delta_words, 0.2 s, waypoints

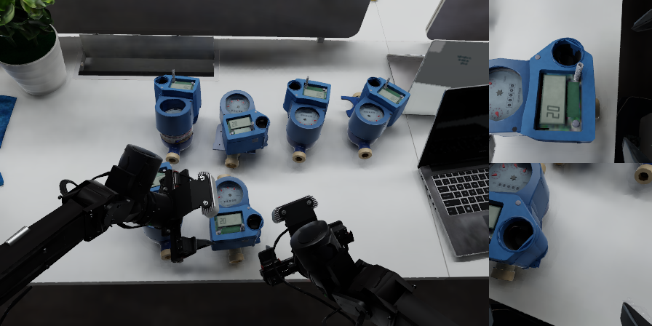R 115 725 250, -25 76 59, 92 0 39, 87. L -44 720 288, 71 70 13, 16 1 -99, 87. Camera 871, 4 87 50, 100 -4 0

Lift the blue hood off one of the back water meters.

R right 0 tipaway 0 open 1 L left 2 up 1 away 5 ccw 2 open 1
